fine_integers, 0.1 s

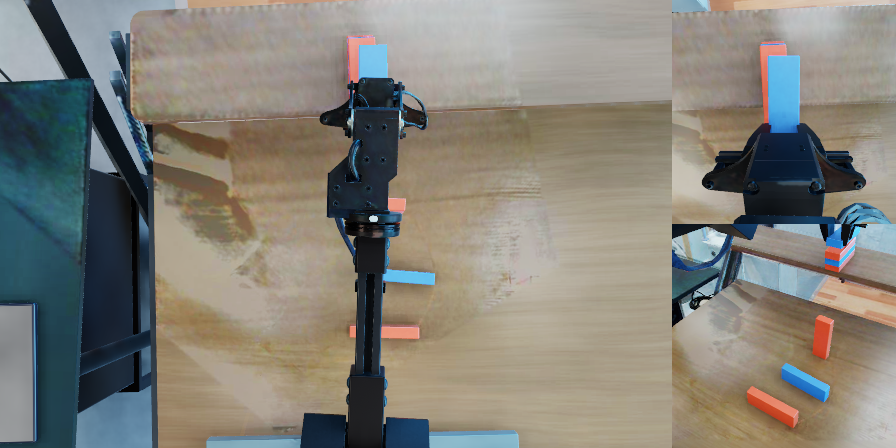R 491 -12 206, 24 -1 -97, -1 -100 1, 29. Camera 352 1 845, 5 4 -100, 0 -100 -4
49094,-1205,20592,31117,-91,3865,2908

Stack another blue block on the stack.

49577,-492,20082,31241,414,3827,1810
